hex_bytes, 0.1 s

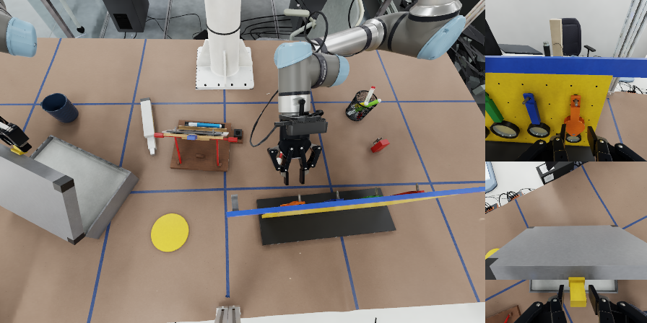R -533 515 271, -6 99 -13, -92 0 40, 45. L 163 558 202, 8 64 -76, -99 0 -11, 40. Camera 804, 4 91 41, 100 -5 0

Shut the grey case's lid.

8017FB7FD8008008007C18008008008008008008C0
